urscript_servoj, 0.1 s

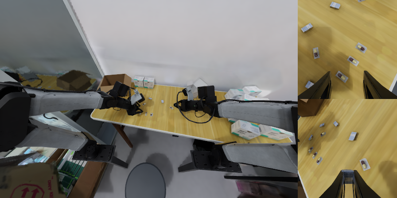R joints 13 75 26 5 -34 7, 283 -147 79, 45 68 -58, 49 -73 -47, 15. L joints -31 79 36 -10 21 23, 251 87 69, 29 -60 -74, -88 -47 4, 46. Camera -83 -11 553, 65 7 -76, 7 -100 -4
servoj([0.2315, 1.3174, 0.4584, 0.0874, -0.5922, 0.1232]) # right
rq_move(216) # right
servoj([-0.5467, 1.3837, 0.6285, -0.1691, 0.3686, 0.3958]) # left
rq_move(135) # left

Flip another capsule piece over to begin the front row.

servoj([0.2771, 1.4941, 0.4358, 0.6541, -0.9098, 0.7956]) # right
rq_move(235) # right
servoj([-0.4593, 1.4778, 0.4978, 0.4856, 0.7635, 0.2101]) # left
rq_move(131) # left
